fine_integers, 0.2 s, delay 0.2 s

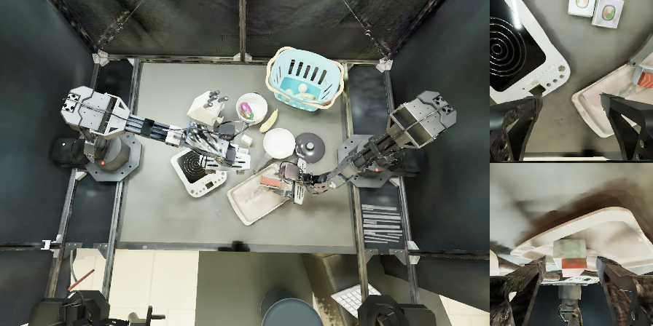R -94 -133 28, 10 76 -65, -99 14 1, 57. L -78 42 110, 0 0 -100, -1 -100 0, 65. Camera -304 -18 1020, 27 0 -96, 2 -100 1
-9409,-13320,2846,-15642,18080,7402,5711,-7802,4219,11023,31398,-132,20,6520

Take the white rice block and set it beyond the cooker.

-8917,-13190,2376,-15533,18137,7269,5606,-7802,4218,11020,31414,-132,15,6520
